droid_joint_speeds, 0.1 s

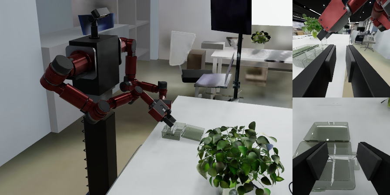R joints 139 -112 13 55 -6 -75 -102, 517 -60 100, 77 2 -64, 3 -100 0, 47. L joints -88 -94 106 -90 -87 62 91, 384 99 95, 21 -98 0, -98 -21 1, 16. Camera 946 -1676 866, -32 88 -34, 94 34 0

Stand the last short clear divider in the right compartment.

[-0.02, 0.00, -0.02, -0.02, -0.01, 0.02, 0.02, 0.45, -0.01, 0.00, 0.00, 0.01, 0.00, 0.00, 0.01, 0.80]
